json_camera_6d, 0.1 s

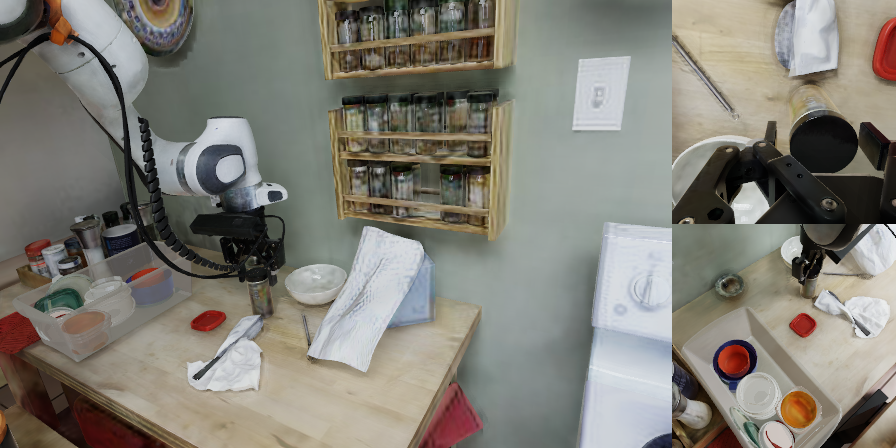R -168 122 936, 9 93 35, -92 -6 39, 71. Camera 514, -9 -93 -35
{"arm": {"position": [-0.168, 0.122, 0.936], "rotation": [-0.385, 0.360, -0.850, -0.918, -0.059, 0.392], "gripper": 0.071}}

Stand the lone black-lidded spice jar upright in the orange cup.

{"arm": {"position": [-0.168, 0.122, 0.935], "rotation": [-0.385, 0.359, -0.850, -0.918, -0.059, 0.392], "gripper": 0.032}}
